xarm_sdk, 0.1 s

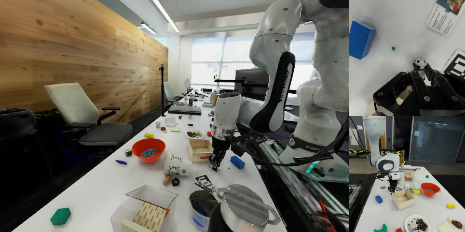R 370 118 23, 0 0 -100, 48 88 -1, 23. Camera 443 584 428, 27 -90 -34, -96 -29 2
arm.set_servo_cartesian([370.5, 117.6, 22.7, -179.7, -0.1, 151.2])
arm.set_gripper_position(218)

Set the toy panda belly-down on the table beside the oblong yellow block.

arm.set_servo_cartesian([372.3, 113.9, 79.3, -179.7, -0.2, 152.3])
arm.set_gripper_position(0)
